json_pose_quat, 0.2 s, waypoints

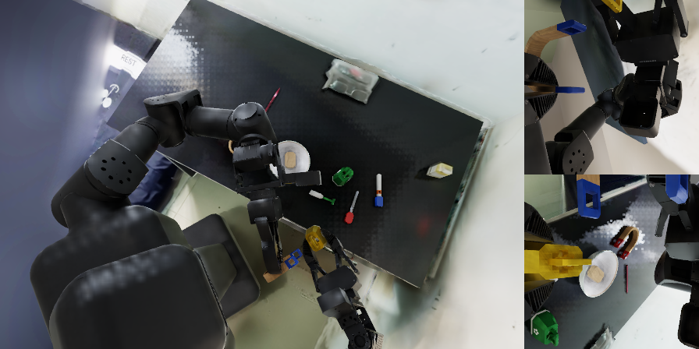R 340 -56 121, 15 87 -48, 94 2 34, 40. L 218 -53 224, -34 -93 -12, -32 -1 95, 6. Camera 228 19 808, 11 19 -98, 87 -49 0
{"right": {"position": [0.340, -0.056, 0.121], "rotation": [0.247, -0.537, -0.672, -0.447], "gripper": 0.040}, "left": {"position": [0.218, -0.053, 0.224], "rotation": [0.662, 0.710, -0.239, -0.018], "gripper": 0.006}}

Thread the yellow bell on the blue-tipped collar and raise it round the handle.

{"right": {"rotation": [0.247, -0.539, -0.670, -0.447], "gripper": 0.000}, "left": {"position": [0.224, -0.053, 0.204], "rotation": [0.656, 0.708, -0.257, -0.042], "gripper": 0.000}}
